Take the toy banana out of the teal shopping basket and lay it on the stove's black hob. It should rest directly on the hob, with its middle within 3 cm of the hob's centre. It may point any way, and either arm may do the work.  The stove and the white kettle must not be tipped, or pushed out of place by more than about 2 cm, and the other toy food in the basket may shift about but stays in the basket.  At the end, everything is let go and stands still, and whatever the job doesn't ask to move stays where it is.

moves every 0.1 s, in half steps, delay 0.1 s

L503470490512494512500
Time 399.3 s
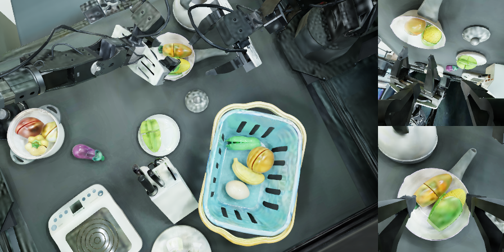C580 R490671322560570539435514575061 L506655311423556471549524416061

L508444479522486527500
L516424454539470533500
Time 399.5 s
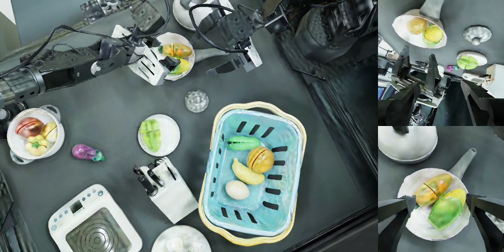C580 R490671322560570539435514575061 L507652310420554472550532420061

L522422437550464534500
L520434427553462524500
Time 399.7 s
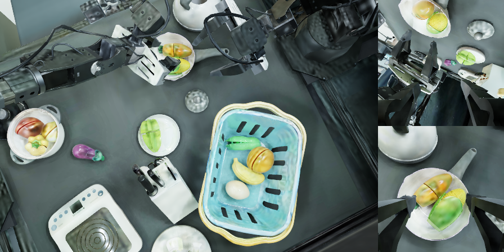C580 R490671322560570539435514575061 L509647305419550471554549432061

L517456444537470512500
L520468438538470503500
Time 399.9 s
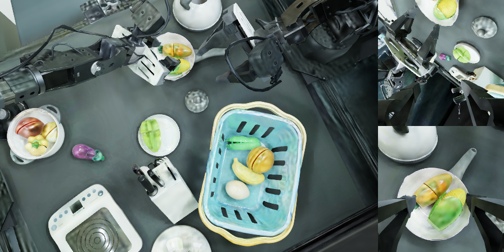C580 R490671322560570539435514575061 L512644299420552469560562449061

L521472430546464496500
L530480412558454491500
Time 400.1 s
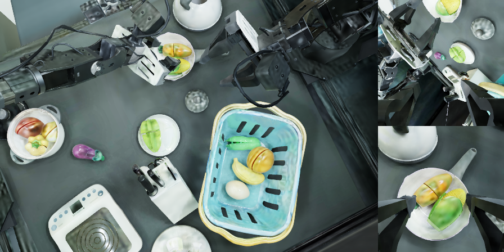C580 R490672322560570539435514575061 L514643294423557470564569466061

L533486411558450482494
L531488415557450479494
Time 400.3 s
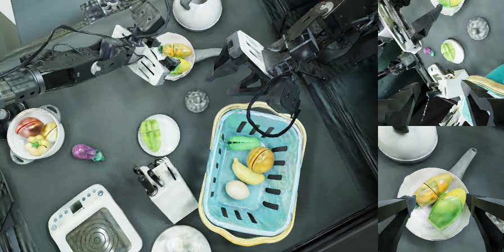C580 R490672322560570539435514575061 L517643287432567470571570491059

L530490417551448474490
L530492417548446470493
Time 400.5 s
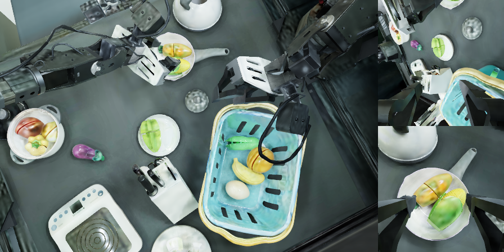C580 R490672322560570539435514575061 L520644280442577473576563516053

L531496419542444465490
L530500421538442463493
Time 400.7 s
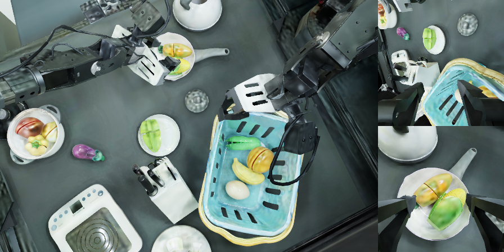C580 R490672322560570539435514575061 L523645274456586477577550539047

L530508426531438460490
L528510429526436457493
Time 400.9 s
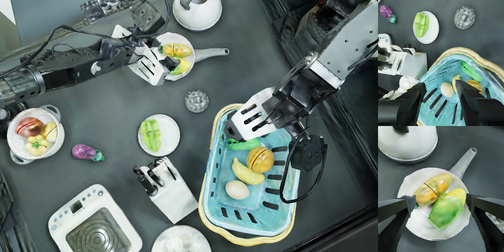C580 R490672322560570539435514575061 L526647268472594480573535559040

L528514436517442457492
L522514442510446458495
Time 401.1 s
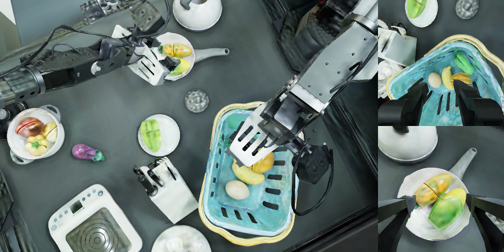C580 R490672322560570539435514575061 L530649262489598483563520575035

L517516453504454464500
L512514457503462468500
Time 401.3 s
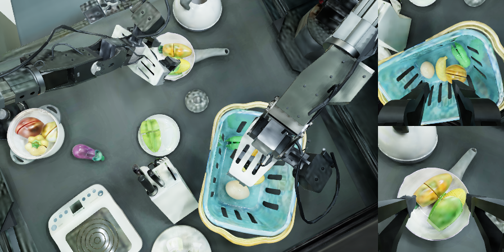C580 R490672322560570539435514575061 L532652258504599486553510584033

L512514463499468475500
L509512469498474477500
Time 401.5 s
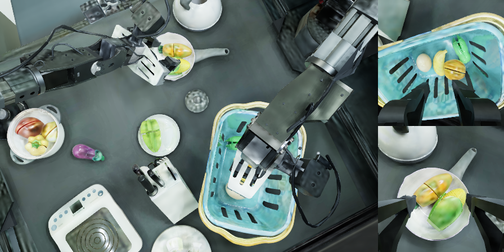C580 R490672322560570539435514575061 L533655255515598488544504590033

L504500479497484487500
L496490489496494496500
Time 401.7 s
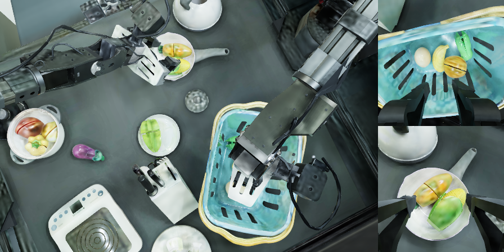C580 R490672322560570539435514575061 L534657253521597489539501592033

L496484496
L495482497
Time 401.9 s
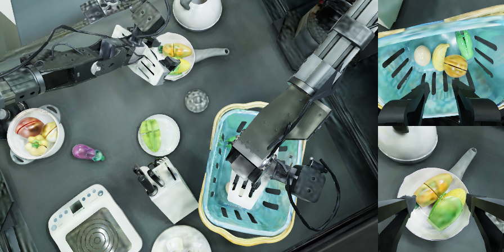C580 R490672322560570539435514575061 L535657253522597489539501592033

L493482496
L494482499
